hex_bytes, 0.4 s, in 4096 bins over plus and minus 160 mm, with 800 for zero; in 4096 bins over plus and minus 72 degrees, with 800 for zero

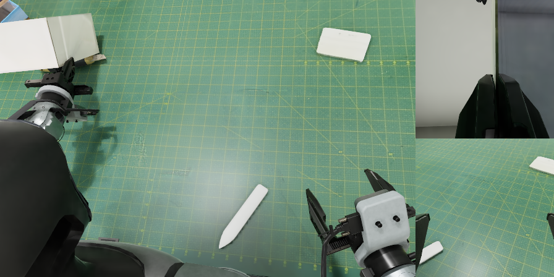R 95 527 154, -29 28 91, 96 7 29, 82. L -391 573 461, 0 20 98, -100 -1 1, 2. Camera 694, -16 90 41, 98 17 0

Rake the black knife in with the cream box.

80080080080080080000088E9664FE95580F84DFFF
